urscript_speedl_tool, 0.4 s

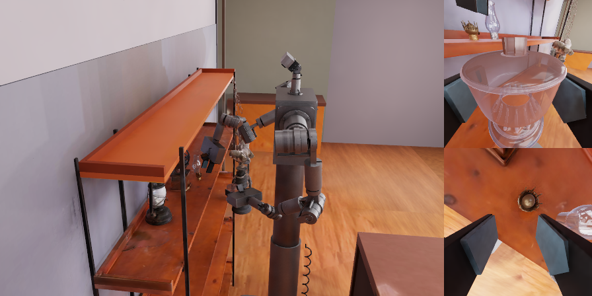R -79 796 1874, -30 95 -1, -51 -15 85, 44. L 57 894 1806, -50 10 86, 86 0 51, 66. Camera 860, 0 34 94, 100 0 0

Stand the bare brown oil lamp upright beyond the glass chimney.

speedl(in_tool([0.011, -0.024, -0.013, -0.06, 0.22, 0.00]), a=5) # right
rq_move(118) # right
speedl(in_tool([0.000, 0.000, 0.000, 0.00, 0.00, 0.00]), a=5) # left
rq_move(93) # left
